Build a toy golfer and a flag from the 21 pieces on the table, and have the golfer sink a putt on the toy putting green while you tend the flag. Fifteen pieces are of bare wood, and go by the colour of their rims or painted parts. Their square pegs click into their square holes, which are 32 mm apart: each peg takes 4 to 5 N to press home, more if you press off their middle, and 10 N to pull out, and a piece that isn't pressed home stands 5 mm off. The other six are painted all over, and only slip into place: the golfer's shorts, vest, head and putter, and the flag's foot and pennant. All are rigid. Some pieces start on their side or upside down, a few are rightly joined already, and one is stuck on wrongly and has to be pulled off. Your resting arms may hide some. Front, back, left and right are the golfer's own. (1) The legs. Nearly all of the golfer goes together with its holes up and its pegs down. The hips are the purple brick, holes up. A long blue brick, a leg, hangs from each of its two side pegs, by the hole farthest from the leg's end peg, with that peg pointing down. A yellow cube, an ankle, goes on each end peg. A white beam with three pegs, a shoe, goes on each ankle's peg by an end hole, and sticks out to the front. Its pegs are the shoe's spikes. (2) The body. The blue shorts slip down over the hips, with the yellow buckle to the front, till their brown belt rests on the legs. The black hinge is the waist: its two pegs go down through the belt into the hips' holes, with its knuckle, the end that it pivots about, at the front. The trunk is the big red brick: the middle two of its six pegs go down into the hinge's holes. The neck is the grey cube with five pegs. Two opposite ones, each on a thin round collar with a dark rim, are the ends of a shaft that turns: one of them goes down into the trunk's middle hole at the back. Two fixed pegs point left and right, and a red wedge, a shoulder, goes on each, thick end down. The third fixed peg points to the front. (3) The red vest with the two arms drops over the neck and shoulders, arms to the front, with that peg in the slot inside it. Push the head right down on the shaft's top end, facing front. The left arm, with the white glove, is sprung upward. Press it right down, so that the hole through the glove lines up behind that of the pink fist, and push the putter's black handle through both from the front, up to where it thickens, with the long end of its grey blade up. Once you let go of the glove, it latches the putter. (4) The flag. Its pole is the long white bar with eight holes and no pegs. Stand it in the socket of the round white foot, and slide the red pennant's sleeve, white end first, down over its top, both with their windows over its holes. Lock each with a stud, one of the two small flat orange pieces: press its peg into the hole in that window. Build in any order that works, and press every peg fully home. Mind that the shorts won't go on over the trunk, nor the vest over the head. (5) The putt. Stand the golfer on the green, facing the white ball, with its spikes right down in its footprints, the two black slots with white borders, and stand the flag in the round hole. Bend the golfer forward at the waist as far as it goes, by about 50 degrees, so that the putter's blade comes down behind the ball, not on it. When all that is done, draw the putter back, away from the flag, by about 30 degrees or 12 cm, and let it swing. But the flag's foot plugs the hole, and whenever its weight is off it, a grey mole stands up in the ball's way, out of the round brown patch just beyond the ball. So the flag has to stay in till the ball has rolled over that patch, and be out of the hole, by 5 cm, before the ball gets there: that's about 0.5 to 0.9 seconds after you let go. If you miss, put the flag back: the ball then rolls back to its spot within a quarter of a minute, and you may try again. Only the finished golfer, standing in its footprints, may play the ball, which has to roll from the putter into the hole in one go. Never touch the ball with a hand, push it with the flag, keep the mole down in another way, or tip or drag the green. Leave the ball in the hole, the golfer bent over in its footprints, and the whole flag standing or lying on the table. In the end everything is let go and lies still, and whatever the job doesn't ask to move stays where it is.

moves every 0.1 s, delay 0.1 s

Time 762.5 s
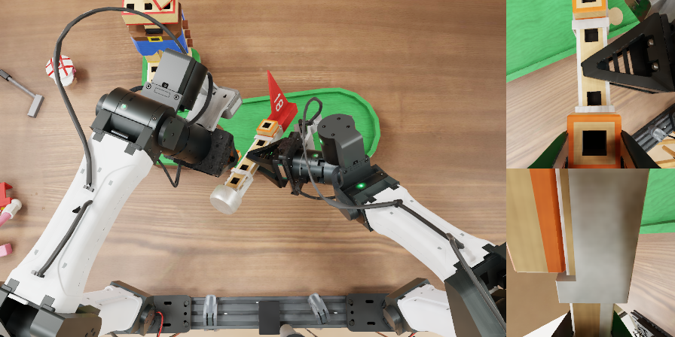C573 R497689313412540525527586456016 L489672308544590507584462460031

R500494508503503501490
R500494508503503501490
R501494508503503500490
R501494508503503500490
R500494508503503500490
R500493508503503501490
R501494508502503501490
R501494508502503500490
R500494508503503500490
R500493509503503501490
R500493509503503501490
R500493508503503501490
R500493509503503501490
R500493509503503500490
R500493509503503500490
R500493509503503501490
R500493509503503501490
R500493509503503501490
R500493509503503500490
R500493508503503500490
R500493509503503501490
R500493509503503501490
R500493509503503500490
R500493509503503500490
R500493509503503501490
R500493509503503501490
R500490511503503501490
R499487513504503501490
R498483515504503501490
R498481517504503502490
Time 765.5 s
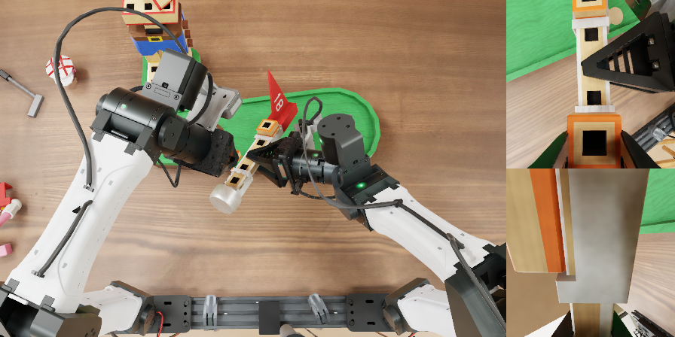C573 R497688314412540525526586456016 L489672308544590507584462460031

R499483515504503502490
R500488513503503501490
R500491510502502501490
R500491510503502501490
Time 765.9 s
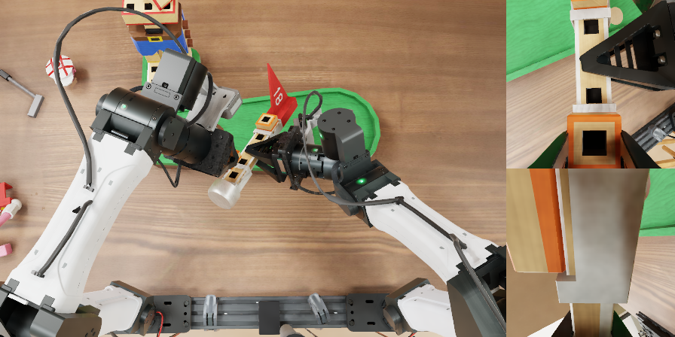C573 R496686315412539525526586456016 L489672308544590507584462460031

R500491510503502501490
R500491510503503501490
R499491510503503501490
R499492510503503501490
R500492510503503501490
R500492510503503501490
R500492510503503501490
R500492510503503501490
R500491510503503501490
R500492510503502501490
R500494508502502500490
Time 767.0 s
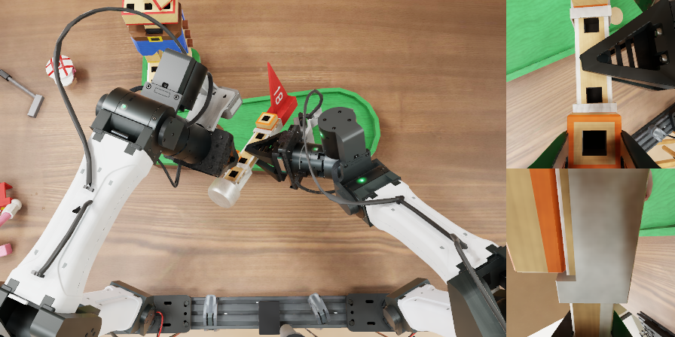C573 R496685316411538526525587457016 L489672308544590507584462460031

R500496507
R500497506
R500498505
R500499505
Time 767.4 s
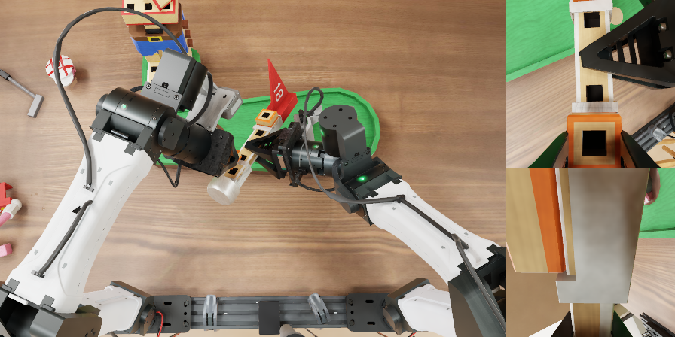C573 R496684317411538526524587457016 L489672308544590507584462460031

R500499505
R500499505
R500499505
R500499505
R501500504
R501502503
R501503502
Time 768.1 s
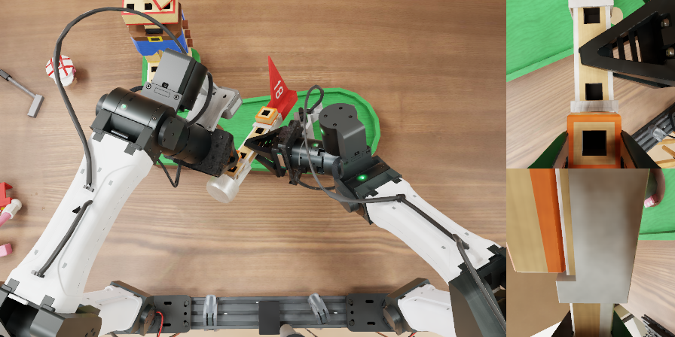C573 R496683317411537527524588458016 L489672308544590507584462460031

R501502501
R501502501
R500499503
R499496505
R498494505
R498495505
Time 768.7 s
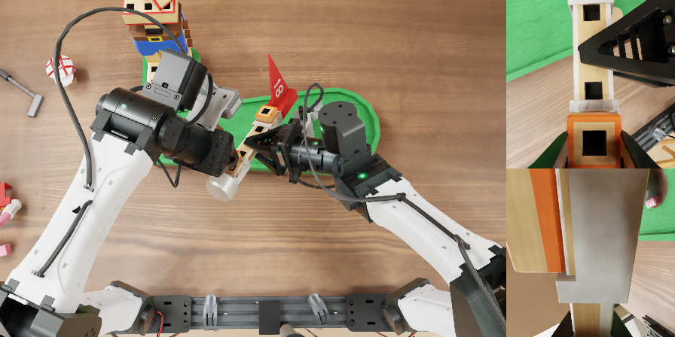C573 R496681318412537528524588458016 L489671308544590507584462460031

R499499503
R499500502
R500502501
R500503500
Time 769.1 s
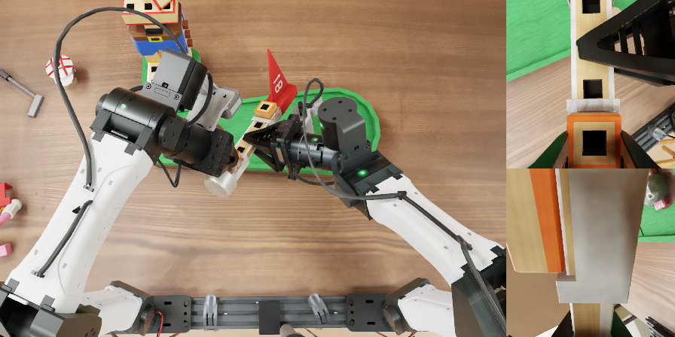C573 R496680319412537528524588458016 L489671308544589507584462460031

R500503500
R500502501
R500503500
R500502501
R500503500
R500502500
R500503501
R500503501
R500503500
R500503500
R500503500
R500503500
R500503500
R500502500
R500502500
R500502500
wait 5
R500499501
R500497502 L500501499
R499493503501501501490 L500502498499500501490
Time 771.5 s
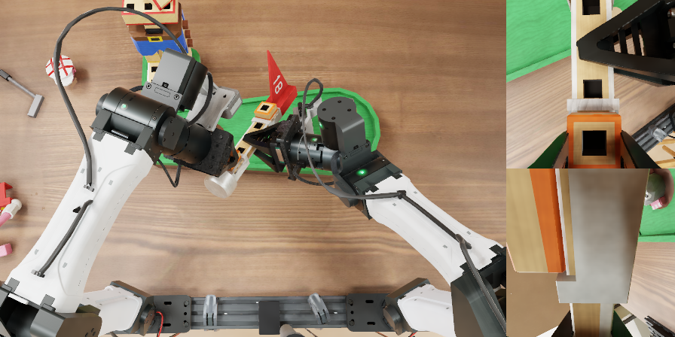C573 R496681319412538527525587457016 L489672308544590507584462460031

R499490504 L500504497498500501490
R499488505502501502490 L500505497
R499486505503501503490 L500506496497501501490
R499484506503501503490 L500507495496501501490
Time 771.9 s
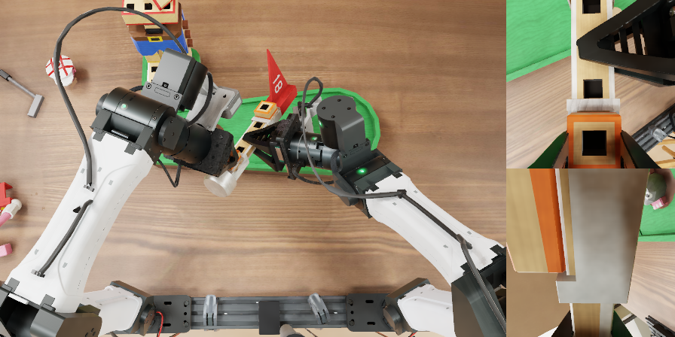C573 R495680319412538528524587457016 L489672308544590507584462461031

R499483506503501503490 L500508495496501502490
R498480507503502504490 L501509495496501502490
R498477507504502504490 L501509495496501502490
R498474508504502505490 L501510494495501502490
R498471509504502505490 L501512493495501502490
R497468509505502506490 L500512492495501502490
R497465510505502507490 L500514491494502502490
R497464510506502507490 L500514491494502503490
R497461511506502507490 L500515490493502503490
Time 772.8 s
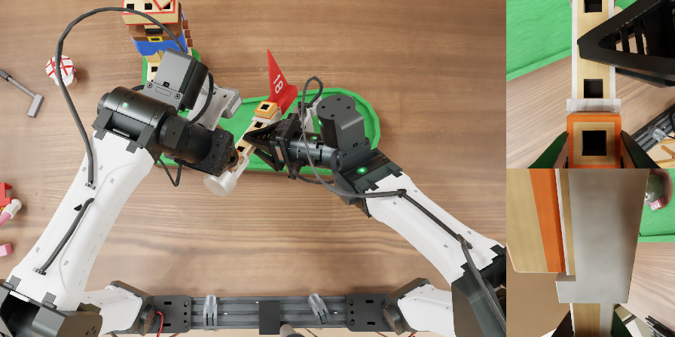C573 R496681319412539528525586456016 L489672308544590507584462461031

R497458511506503508490 L500516489493502503490
R496455512507503509490 L500518489492502503490
R496453513508503509490 L500519488492502503490
R496450513508503510490 L500520487491502504490
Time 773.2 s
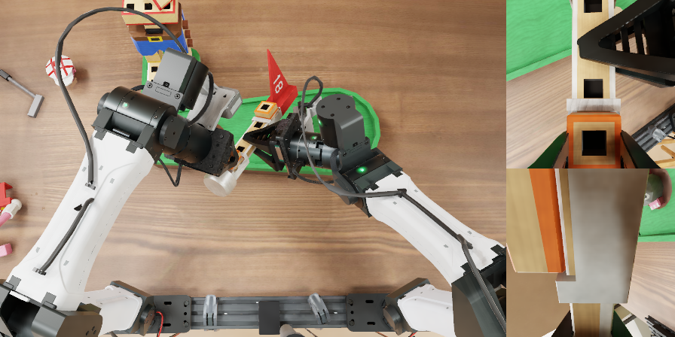C573 R496681319412540527525586456016 L489672308544590507584462461031

R500500500500500500490 L500500500500500500490
hold
R500498501
R500497501 L500501498
R500497501 L500501498499500500514
R500497501 L500501498499500500506
R500497501 L500501498
R500497501
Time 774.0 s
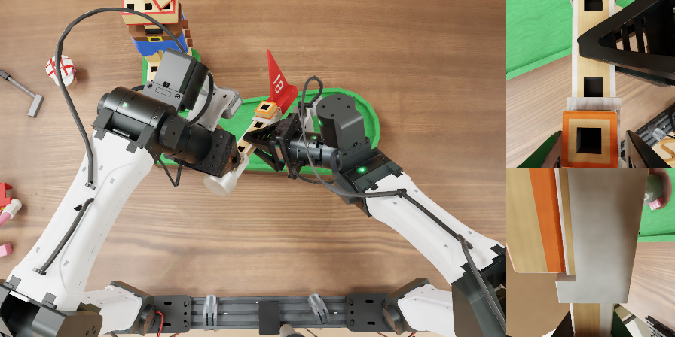C573 R496681319412540527525586456016 L489672308543590506584462461038

R500497501
R500498501
hold
L499495502
L497490504
L498484509
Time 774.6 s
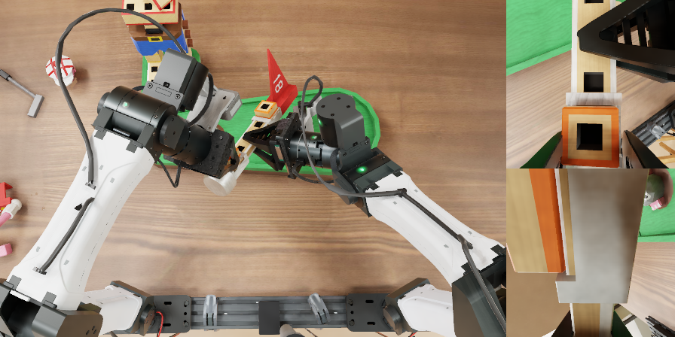C573 R496680319412539528525586456016 L488672307543590504584462462037

L497481512
L497486510503501499500
L498492507503501500500
L499496505
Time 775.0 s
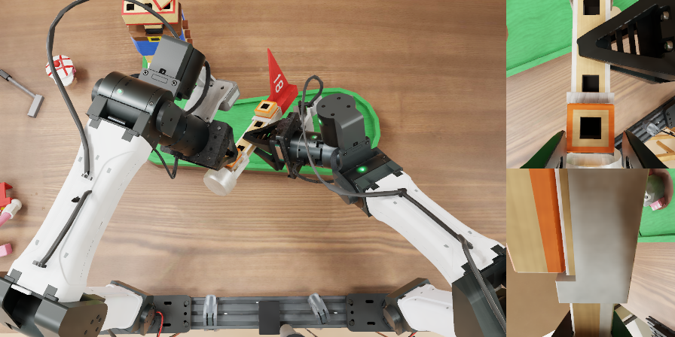C573 R496680320412539528525586456016 L488668309543590504584461463037

L499497504
L499497504
L499497504
L499497504
L499496504
L499497504
L499497504
L499497504
L499497504
L499497504
L499497504
L499497504
L499497503
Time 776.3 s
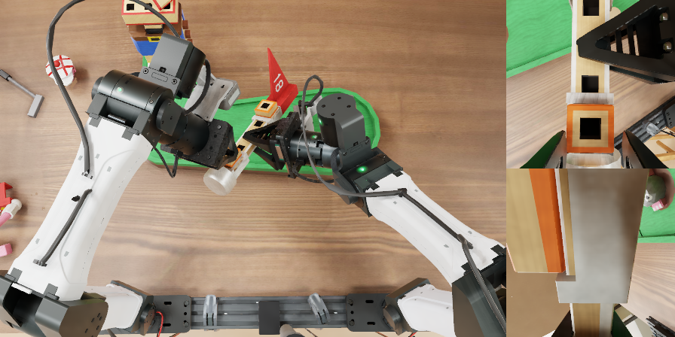C573 R496680320412539528525586456016 L488667309543590504584462462037

L499498503
L499499502
L498500501
L498501501
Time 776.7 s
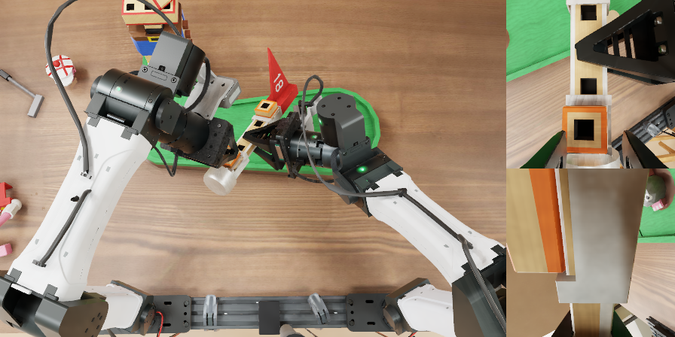C573 R496680320412539528525586456016 L488667310543590505584462461037

L498501501
L498501501
L498501501
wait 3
L500501501500500500478
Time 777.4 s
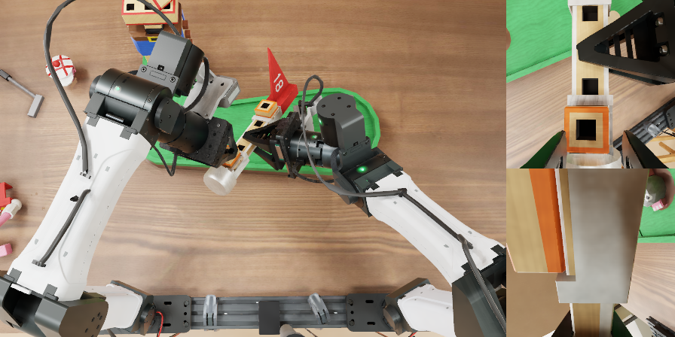C573 R496680320412539528525586456016 L488667310543590505584462461037

L501501503500500500478
L501501502500500500490
L501500502
hold
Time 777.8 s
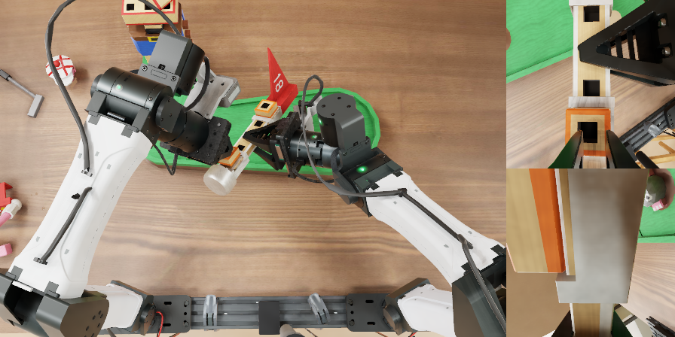C573 R496680320412539528525586456016 L488667310543590505584462461015

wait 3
L500502501
L500506501502499500500
L500507501
L499507497
L498503495
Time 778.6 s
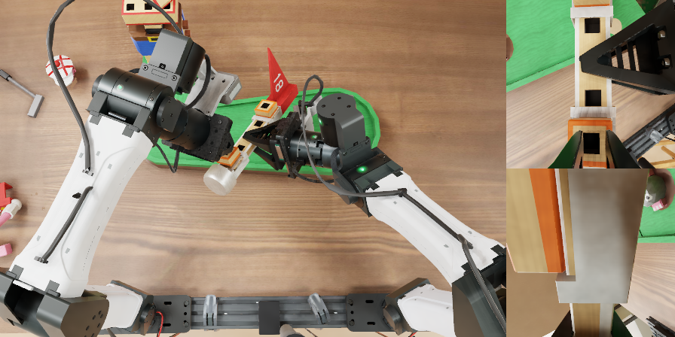C573 R496680320412539528525586456016 L488668312543590507584463461015

L499502495
L499502495
L499502495
L499502495
L499502495
L499502495
L499500496
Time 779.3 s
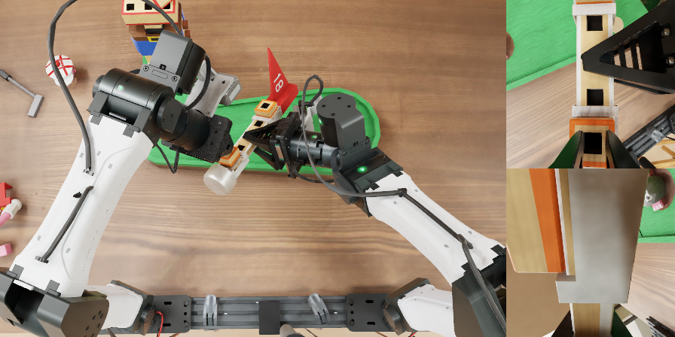C573 R496680320412539528525586456016 L488668312543590507584463461015

L500499497
hold
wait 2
R500499500 L500503497499500500500
R500498500 L501505497
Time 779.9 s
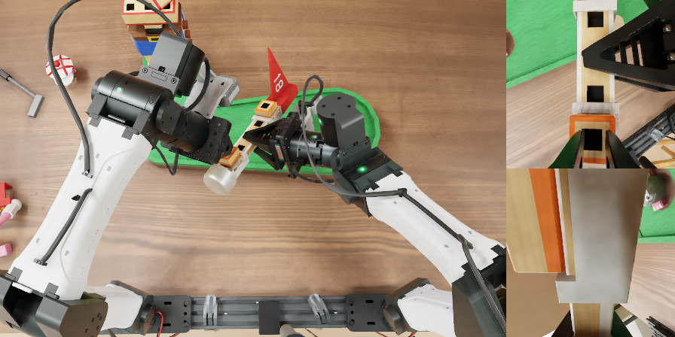C573 R496680320412539528525586456016 L488668311543590507584463461015

R499497500 L501505497
R499494501501500501490 L501507497498500501500
R499491502501501502490 L501508497497501501500
R499488503502501503490 L501510497496501501500
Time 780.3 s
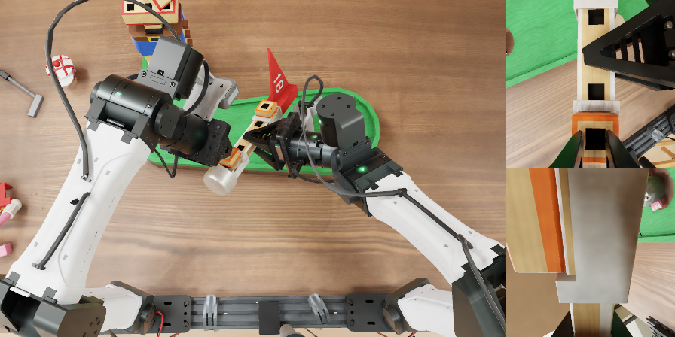C573 R496680320412539528525586456016 L488669311543590508584463461015

R499485504502501503490 L501511496496501501500
R498483505502501504490 L502512495495501502500
R498480505503501504490 L501513494495501502500
R498479506503501504490 L501513494495501502500
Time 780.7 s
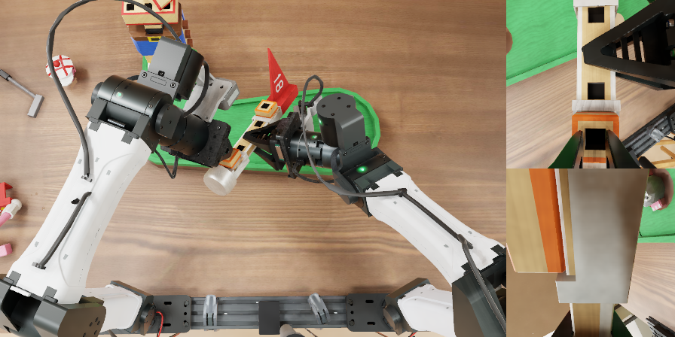C573 R496680320412539528525586456016 L488669310543590507584462462015

R498476506503501505490 L501514494494501502500
R498473507504502506490 L501515493494501503500
R498470507504502506490 L501516492493502503500
R498468508504502507490 L501518491493502503500
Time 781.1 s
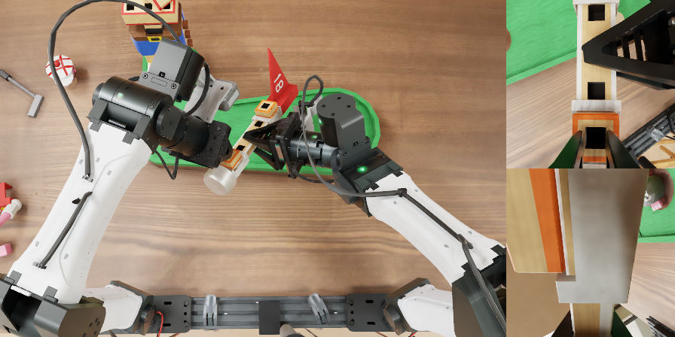C573 R496680320412539528525586456016 L488670310544590507584462462015

R497465509505502507490 L502520490492502504500
R497462509505502508490 L502521489491502504500
R497459510505502509490 L502523489491502504500
R497458510506502509490 L502523489491502504500
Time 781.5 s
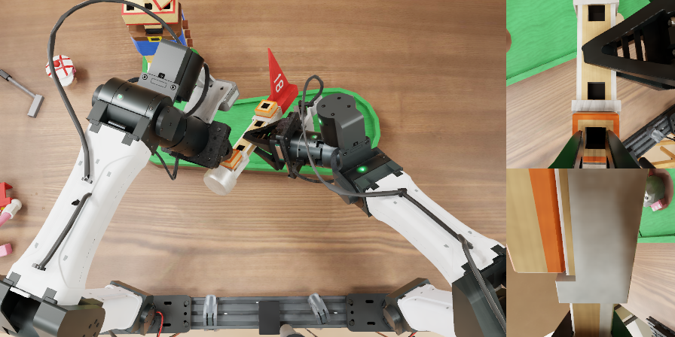C573 R496680320412539528525586456016 L488670310544590508584462462015

R497456510506502509490 L502525487490503505500
R497453511506502510490 L502527486489503505500
R497450511507503510490 L502529485488503505500
R496446512507503511490 L502530484487503506500
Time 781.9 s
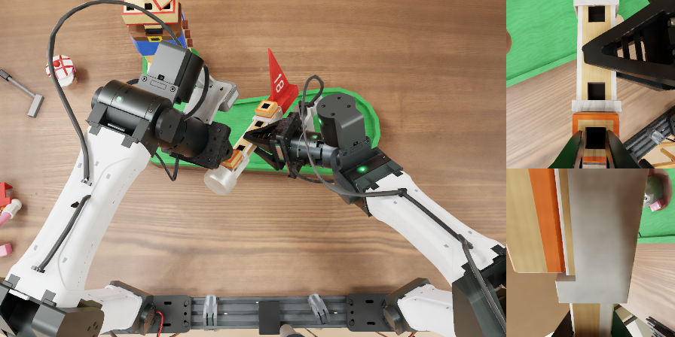C573 R496680320413540528525586455016 L488670310544589508584462462015

R496443513508503512490 L502531483486503506500
R500500500500500500490 L500500500500500500500
hold
R500497501
R500497501 L500502497
R500497501 L500502497498500501523
R500497501 L500502498498500501523
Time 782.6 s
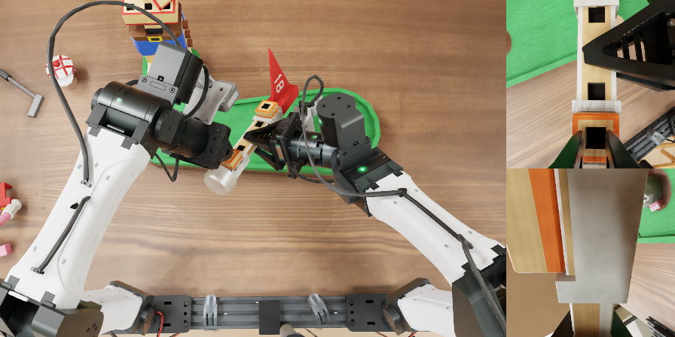C573 R496681320413540528525586456016 L488670310543590509585463462027

R500497501 L502502497498501499512
R500497502 L503501498
R500497502 L503501497
R500497501 L503501497
R500497501 L495486498500500499500
R500497501 L487470498501500498500
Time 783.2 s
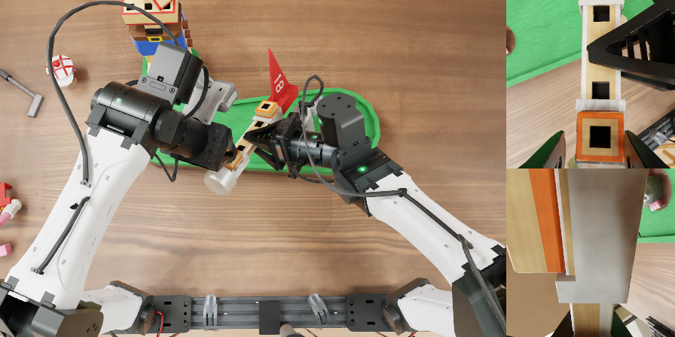C573 R496680320413540528525586455016 L487670310543590508585463462038

R500497501 L480466496505498499500
R500497501 L477468500511497499500
R500497501 L471484496513493502500
R500497501 L466495497514489505500
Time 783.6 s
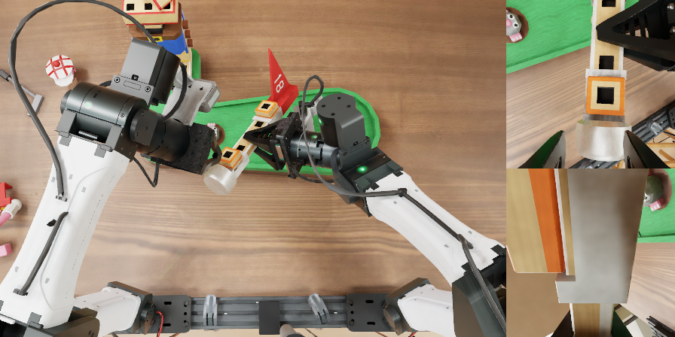C573 R496680320412540528525586455016 L479662307542590515587465466038

R500497501 L460507496514486507500
R500497501 L457512496513484509500
R500497501 L455513496512483509500
R500498501 L455512496513483510500
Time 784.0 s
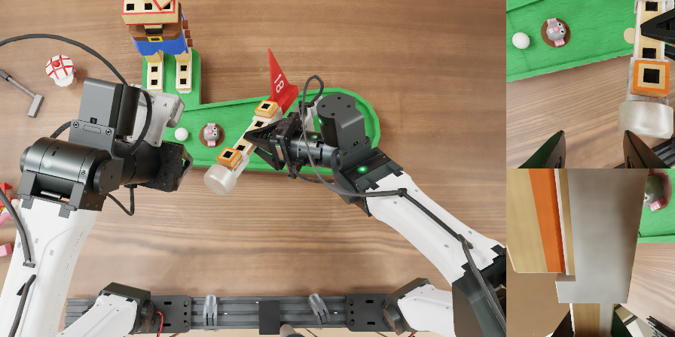C573 R496680320412540528525586455016 L468663304534588533593475473038

R500498501 L454512496513483510500
R500498501 L454512495513483510500
R500498501 L454512495513483510500
R500498501 L455512495512483510500
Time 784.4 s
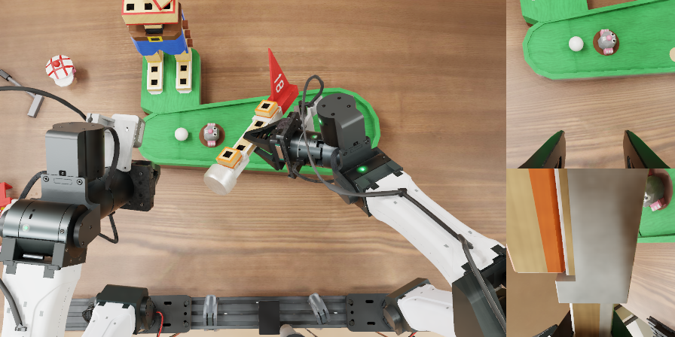C573 R496680320412539528524586455016 L452667302516582555599486491038

R500498501 L458512495511485510500
L463510496509488509500
L469509496507491508500
L480505499504495506500
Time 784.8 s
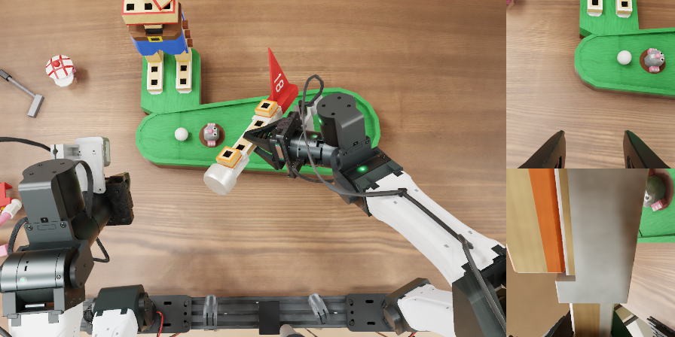C573 R496680320412539528524586455016 L440670299500574568600494507038

L485505499503497505500
L486503500504497505500
L485504499504496504500
L487503500503497504500
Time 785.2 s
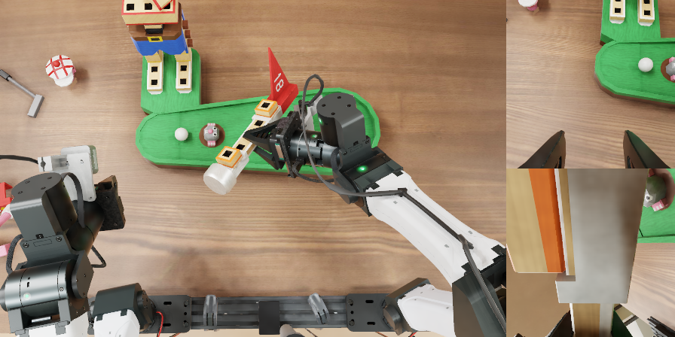C573 R496680320412539528524586456016 L436671299494571571599497512038

L489503500502498503500
L490502501502499503500
L491502501502499503500
L493502501502499503500
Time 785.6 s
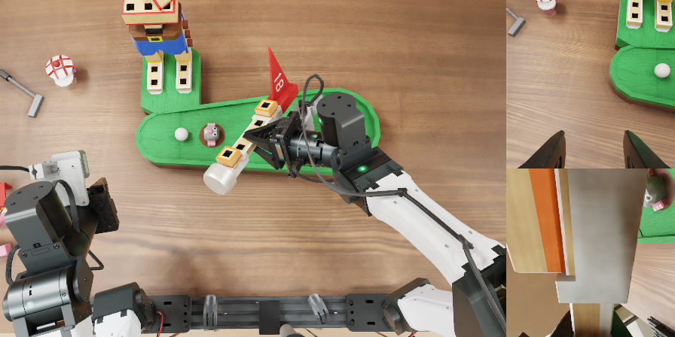C573 R496680320412539528524586456016 L432672298488568572598499518038

L496502501
L497501502
L497500502
L498500502
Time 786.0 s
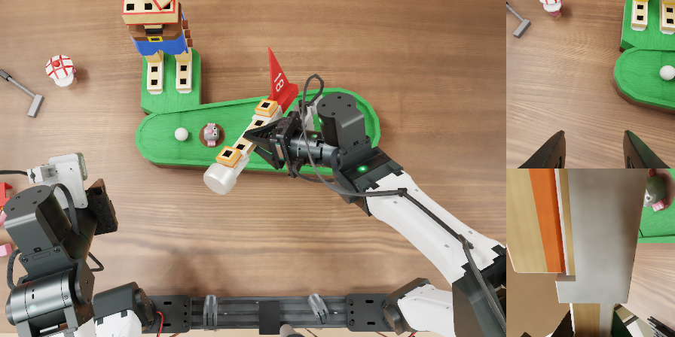C573 R496680320412539528524586456016 L431673297486567573598500519038

L498500502
L499500502
L499500502
L499500502
L499500502
L499500502
L499500502
L499500502
L499500502
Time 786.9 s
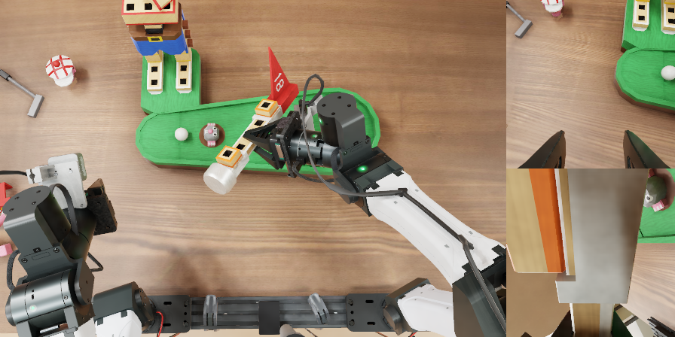C573 R496680320412539528524586456016 L430672297486567573598501519038

L500500502
L500501502
L501501502
L501501502
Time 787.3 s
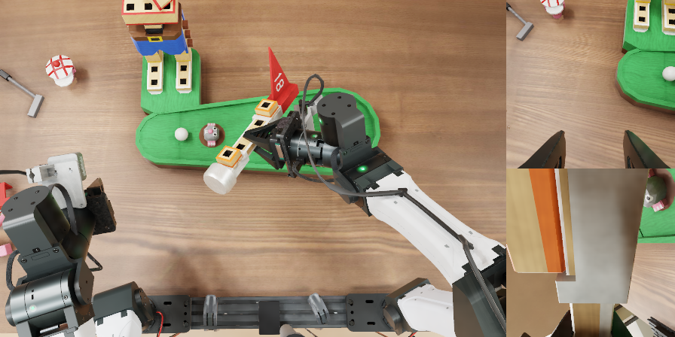C573 R496680320412539528524586456016 L430672298485566573598501519038

hold
hold
L501501501
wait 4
R515501496503500492490
R529502492507500485490
R539497491513500480490
R540493494517498479490
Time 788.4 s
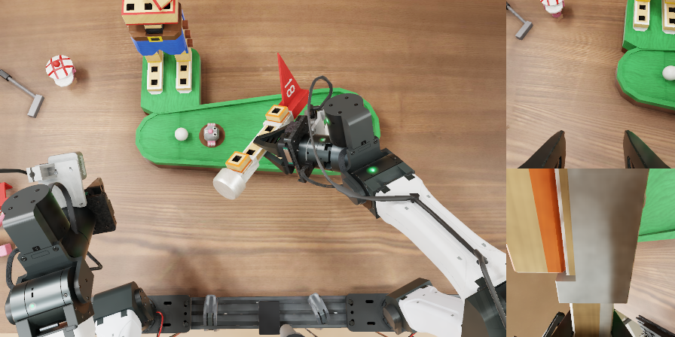C573 R502681317417548529532582453016 L430673298486567573598501518038

R526495498515498485490
R526498498514497484490
R532503494511498480490
R526503495509498484490
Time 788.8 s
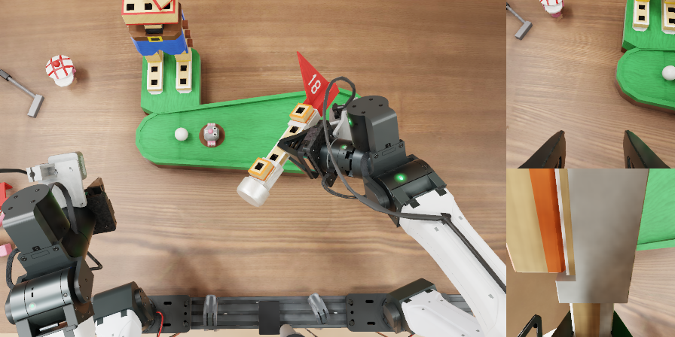C573 R515679314428561535549579463016 L430673298486567573598501518038

R528498498513498484490
R533500495512498481490
R527503495508498484490
R528500497510497483490
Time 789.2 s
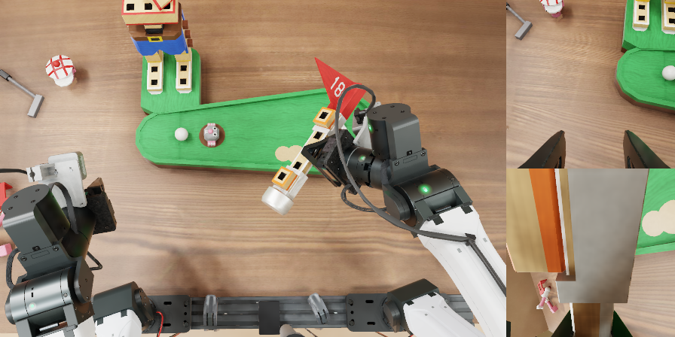C573 R524677312438567542561574471016 L430673298486567573598501518038

R534501495510498480490
R527503495508498484490
R529501497509498482490
R535503495508498479490
